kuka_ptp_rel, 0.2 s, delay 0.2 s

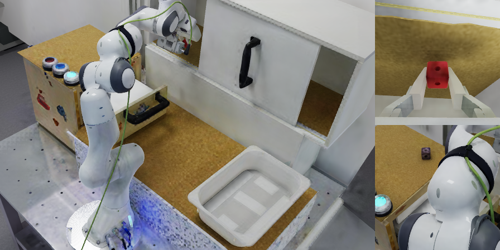R joints 79 21 -67 -89 16 126 52, 677 256 286, 50 6 -86, -11 99 1, 33. Camera -639 -867 1262, 59 48 -65, 67 -74 6

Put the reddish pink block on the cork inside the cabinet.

PTP_REL {A1 0.07, A2 0.06, A3 0.06, A4 -0.67, A5 0.31, A6 0.62, A7 0.17}
GRIP(0.0)
